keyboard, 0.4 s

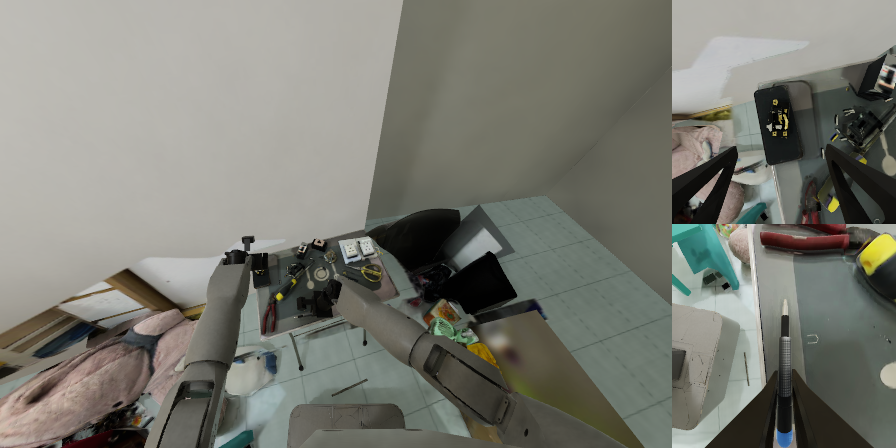R -82 932 307, -47 88 -10, -19 0 98, 14. L -335 840 483, -5 88 48, 100 0 10, 89. Base. Camera 970, 1 77 64, 100 -1 0

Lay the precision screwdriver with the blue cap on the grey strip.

R> a12 f7 s7 q1 x14
